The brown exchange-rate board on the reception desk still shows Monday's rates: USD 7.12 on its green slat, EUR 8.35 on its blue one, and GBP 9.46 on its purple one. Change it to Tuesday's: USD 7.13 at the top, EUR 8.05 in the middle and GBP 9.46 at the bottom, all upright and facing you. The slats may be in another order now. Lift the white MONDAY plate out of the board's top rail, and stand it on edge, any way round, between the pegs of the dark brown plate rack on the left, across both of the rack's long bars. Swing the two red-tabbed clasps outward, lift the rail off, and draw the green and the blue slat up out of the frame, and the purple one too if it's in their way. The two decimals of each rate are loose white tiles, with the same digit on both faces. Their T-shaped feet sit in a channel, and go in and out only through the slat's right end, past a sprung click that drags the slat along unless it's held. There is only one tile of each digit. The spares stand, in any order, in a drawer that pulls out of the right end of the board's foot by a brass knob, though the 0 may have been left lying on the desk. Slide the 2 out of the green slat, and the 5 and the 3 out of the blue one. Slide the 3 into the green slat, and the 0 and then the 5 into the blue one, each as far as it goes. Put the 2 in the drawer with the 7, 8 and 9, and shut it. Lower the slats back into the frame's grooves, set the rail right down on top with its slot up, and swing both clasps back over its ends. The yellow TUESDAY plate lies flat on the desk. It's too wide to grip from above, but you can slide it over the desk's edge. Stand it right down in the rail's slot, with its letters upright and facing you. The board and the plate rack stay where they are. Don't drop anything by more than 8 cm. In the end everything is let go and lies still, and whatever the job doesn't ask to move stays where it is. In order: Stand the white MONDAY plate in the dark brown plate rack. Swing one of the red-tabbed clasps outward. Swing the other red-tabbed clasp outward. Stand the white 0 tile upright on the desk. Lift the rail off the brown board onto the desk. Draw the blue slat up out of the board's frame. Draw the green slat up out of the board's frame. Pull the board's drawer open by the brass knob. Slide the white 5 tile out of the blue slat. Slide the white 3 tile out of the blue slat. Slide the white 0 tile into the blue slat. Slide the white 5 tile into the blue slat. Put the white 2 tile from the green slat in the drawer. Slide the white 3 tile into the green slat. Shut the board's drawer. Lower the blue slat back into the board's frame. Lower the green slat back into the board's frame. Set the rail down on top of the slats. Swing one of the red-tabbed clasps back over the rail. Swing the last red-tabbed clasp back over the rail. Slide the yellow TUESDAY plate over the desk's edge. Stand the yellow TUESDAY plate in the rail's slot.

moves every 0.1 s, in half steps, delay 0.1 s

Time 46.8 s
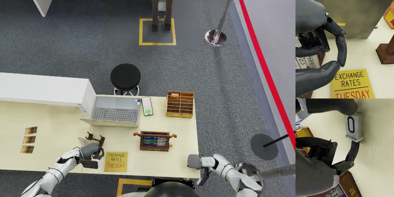C561 R581840308504599515405499532037e627758265 L437791314558578477454508412000e379737255

R500502500500500500495
hold
R500498500
R500496500500500500506
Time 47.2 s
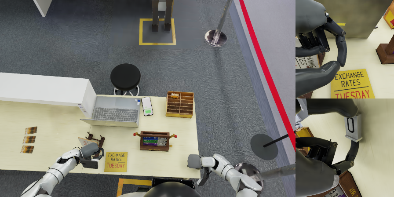C561 R581840308504599515405499532035e627758265 L437791314558578477454508412000e379737255

R500480500
R500468500
R500476504
R502492502
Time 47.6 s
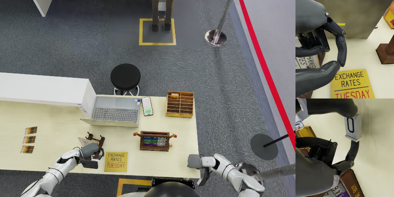C561 R581837308504599515405499532035e629757265 L437791314558578477454508412000e379737255

hold
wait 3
R498498502500516502500
R498498504500532504500
R500502500498536504500
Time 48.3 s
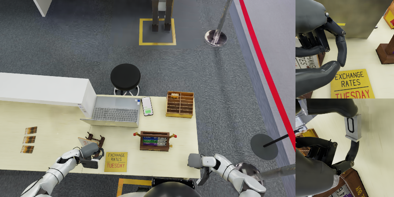C561 R581836309504599515407498536035e630756264 L437791314558578477454508412000e379737255

R500502498498536504500
R500500498498538504500
R500502498498538504500
R500502498501536506500
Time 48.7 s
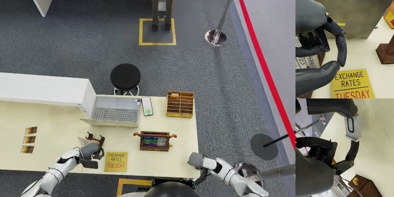C561 R581835310505599513423495564035e632758258 L437791314558578477454508412000e379737255

R500502498499536506500
R500502498498538504500e497518466
R498500500498536504500e495520464
R496502496499536506500
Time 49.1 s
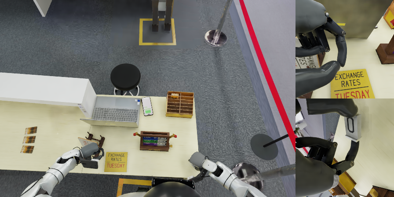C561 R581835310505599512444493583035e632760252 L437791314558578477454508412000e379737255

R496502498501538506500
R494502497498538504500
R494502497498536504500
R494500499499536506500
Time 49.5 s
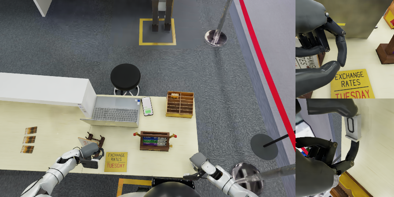C561 R581835311505599511467491594035e631763247 L437791314558578477454508412000e379737255

R496502498499538506500
R494502499499536506500
R494502497499536506500
R494500499499538506500
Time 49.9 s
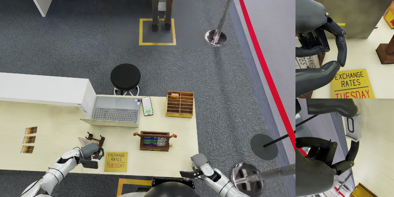C561 R581835311504600509498491600035e628767242 L437791314558578477454508412000e379737255

R494502499499538506500
R494502501498536504500e454532462
R494502499498536504500e444536459
R492502497499538508500
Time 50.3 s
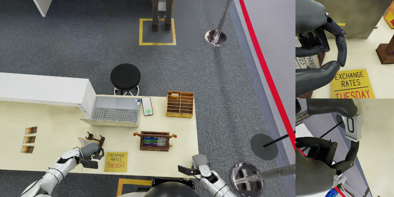C561 R581835312504600508526491596035e620772237 L437791314558578477454508412000e379737255

R492502497499538506500
R494500501501538506500
R490502497499540508500
R492504497499540508500e382522465
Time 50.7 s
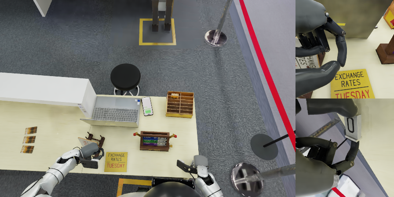C561 R581835313503600508551492585035e605778229 L437791314558578477454508412000e379737255

R490502497499540508500
R489504495497538508500
R490504499499538508500
R492510499499526506500
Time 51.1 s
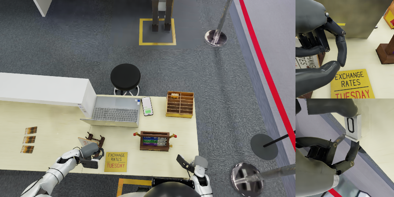C561 R581835313501600507573494568035e585781225 L437791314558578477454508412000e379737255

R492514497498514504500
R500508498500506502500
R498506500
R498510500
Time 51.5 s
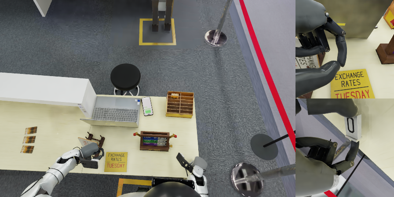C561 R580837313499600507580497560035e576780225 L437791314558578477454508412000e379737255

R498512500
R498510500
R498506500
R500506500
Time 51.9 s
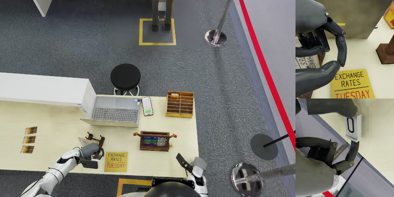C561 R580838312499600507580497560035e576780225 L437791314558578477454508412000e379737255

R500502502500500500514
R500502502500500498505
hold
hold
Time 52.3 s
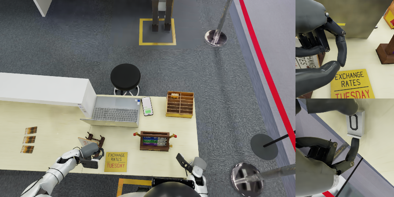C561 R580839313499600507580497560038e577780226 L437791314558578477454508412000e379737255

hold
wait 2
R498500500500500500509
R500500500500500500509
R500500500500500500505
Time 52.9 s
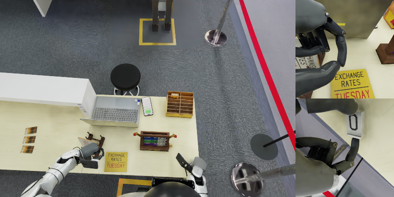C561 R580839313500600507580496560040e576780226 L437791314558578477454508412000e379737255

hold
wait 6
R500480500498498500500
R498460498498496500500
R498470498499484494500
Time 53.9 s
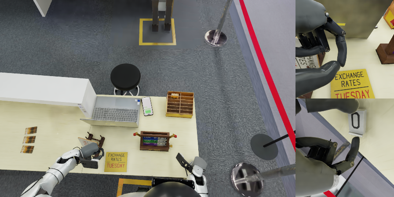C561 R580836313500600506579497561042e577781226 L437791314558578477454508412000e379737255

R500490498497474488500
R504500498497468484500
R502498500499466484500
R502500500497466484500
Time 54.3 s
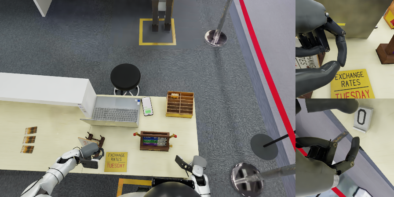C561 R579834312507600505565492575042e583781225 L437791314558578477454508412000e379737255

R502500500497466484500
R502500502497466484500
R502500502497466484500
R502498502497466484500
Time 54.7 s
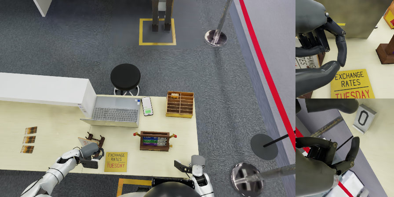C561 R579834312517598505543488589042e592781226 L437791314558578477454508412000e379737255

R502500500497466484500e568490524
R502500502499466484500e573486529
R508500503498466482500
R504500500496466482496
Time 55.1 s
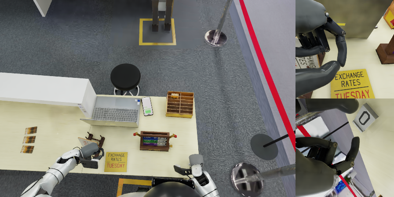C561 R579834312525597508522487597042e603779230 L437791314558578477454508412000e379737255

R504500500496466482500
R502500502497466484500e558476541
R502498502497466484500e559472549
R509498505498466482500
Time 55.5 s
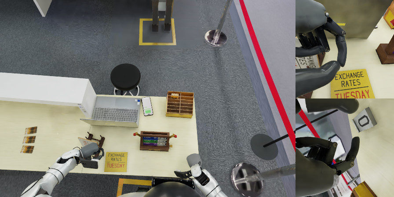C561 R578835312534593513492489599042e613776237 L437791314558578477454508412000e379737255

R504500502497466484500
R504500502497466484500
R504500502497466484500e537468549
R504500502497466484500e535464553
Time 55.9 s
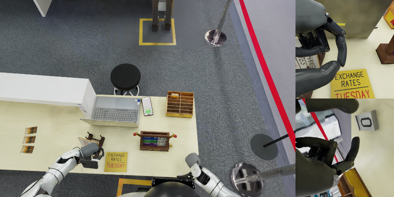C561 R578835312540589520466494594042e620771245 L437791314558578477454508412000e379737255

R509498507498466482500
R504498504499466484500
R502500502499466484500
R502500502499482490500e511478531
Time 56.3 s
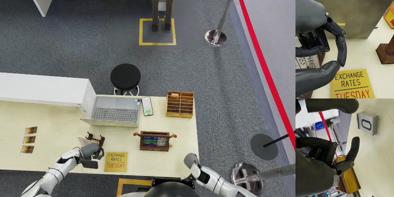C561 R578835312544585529443501582042e625766253 L437791314558578477454508412000e379737255

Re506486522
R504496504
hold
hold
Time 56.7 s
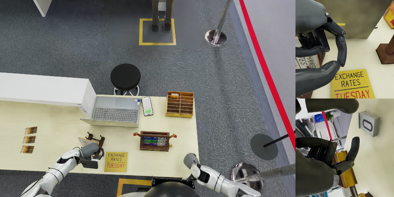C561 R579835313545584532439503580042e626763257 L437791314558578477454508412000e379737255

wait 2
R500504500
R500510498
R498512498
R498508496
